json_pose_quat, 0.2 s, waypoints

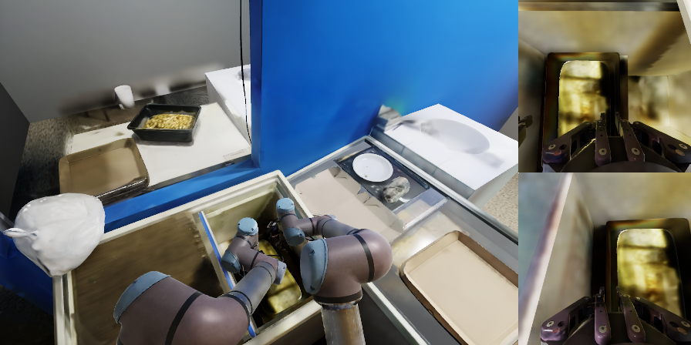R 700 -249 134, -10 -9 -99, -26 96 -6, 26. L 629 -44 165, -5 -1 -100, -26 97 0, 24. Camera 105 52 1262, 71 -18 -68, -25 -97 0
{"right": {"position": [0.700, -0.249, 0.134], "rotation": [0.058, 0.128, -0.989, 0.040], "gripper": 0.026}, "left": {"position": [0.629, -0.044, 0.165], "rotation": [0.027, 0.130, -0.991, 0.001], "gripper": 0.024}}

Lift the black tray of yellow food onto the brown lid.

{"right": {"position": [0.700, -0.251, 0.133], "rotation": [0.058, 0.127, -0.989, 0.040]}, "left": {"position": [0.623, -0.027, 0.118], "rotation": [0.027, 0.131, -0.991, 0.001]}}
